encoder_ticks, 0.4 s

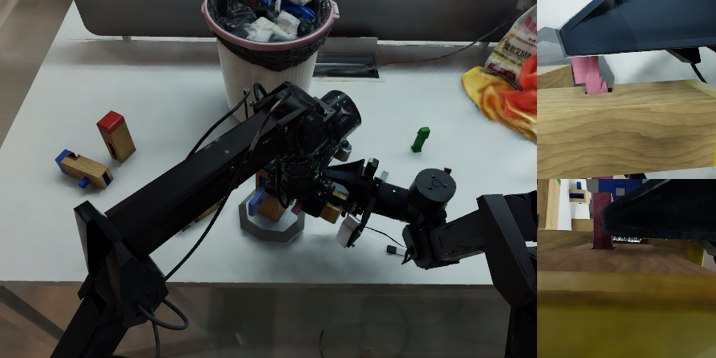R joints 10 124 56 75 -63 -84, 432 -65 127, 28 96 3, 2 -4 100, 33. L joints -45 136 141 -84 -4 -15, 365 -29 140, 16 -10 -98, -47 -88 1, 22. Camera -2 12 716, 58 2 -81, 6 -100 2
2159,3458,2680,2904,1332,1087,33,1538,3593,3655,1094,2004,1878,22

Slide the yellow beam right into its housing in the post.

2105,3374,2599,2852,1327,1106,34,1569,3546,3658,1053,1963,1843,62
